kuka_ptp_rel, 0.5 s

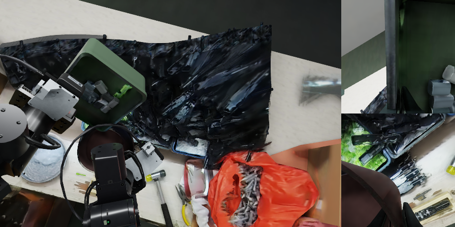R joints 22 98 91 -57 8 59, 391 -100 210, 46 2 -89, -55 -77 -31, 14. L joints -25 105 112 -29 -16 19, 509 39 390, 92 -13 -36, -28 -87 -41, 3. Camera 348 -131 890, 27 -8 -96, 19 -97 13

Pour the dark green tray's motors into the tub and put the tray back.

R: PTP_REL {A1 0.02, A2 0.28, A3 0.05, A4 -0.04, A5 0.15, A6 0.07}
R: GRIP(8.1)
L: PTP_REL {A1 -0.01, A2 -0.20, A3 -0.39, A4 0.35, A5 -0.16, A6 0.03}
L: GRIP(0.0)
